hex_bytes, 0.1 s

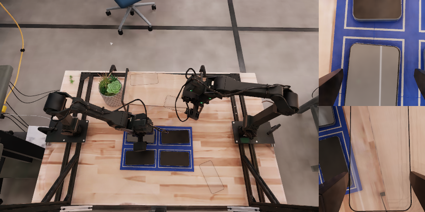R 146 845 391, -38 92 10, 27 1 96, 70. L -60 979 279, 40 91 1, 3 0 -100, 79. Camera 1028, 1 91 42, 100 -1 0

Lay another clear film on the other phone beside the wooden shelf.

7CD6B08008277FE7973F5800800800800800800010
